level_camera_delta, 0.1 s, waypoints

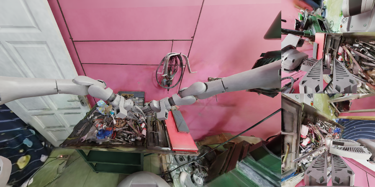R 1 437 453, -77 59 24, -64 -74 -22, 16. L -4 431 411, 65 74 14, -74 67 -10, 43. Base. Camera 649, 0 50 86, 100 0 0

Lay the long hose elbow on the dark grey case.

R501497501499500500487 L490492496501500501501 B500501500
